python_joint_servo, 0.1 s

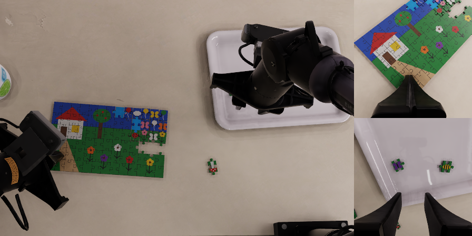R joints 24 102 -48 3 45 30, 251 -193 57, -1 1 -100, -16 -99 -1, 33. L joints -50 84 -8 2 -14 -2, 150 136 15, 33 -41 -85, -74 -67 3, 0. Camera -6 4 836, 28 -9 -96, 2 -100 9
right.servo_j([0.424, 1.784, -0.846, 0.044, 0.785, 0.523])
right.gripper.move(0.033)
left.servo_j([-0.869, 1.469, -0.132, 0.032, -0.236, -0.029])
left.gripper.move(0.000)

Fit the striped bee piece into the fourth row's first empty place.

right.servo_j([0.294, 1.787, -0.845, 0.019, 0.781, 0.413])
left.servo_j([-0.865, 1.472, -0.128, 0.041, -0.218, -0.033])
